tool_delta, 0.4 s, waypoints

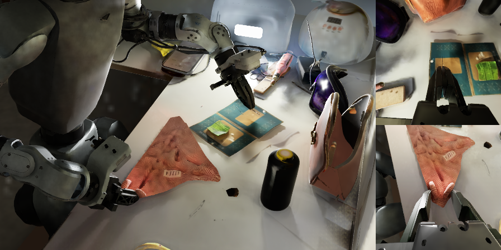R -112 627 589, 49 70 52, 73 -1 -68, 36. L 139 617 849, 45 66 -60, -80 0 -60, 2. Camera 638, 0 62 78, 100 0 0

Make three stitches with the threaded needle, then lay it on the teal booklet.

R500500500500500500464 L502505501498501500498
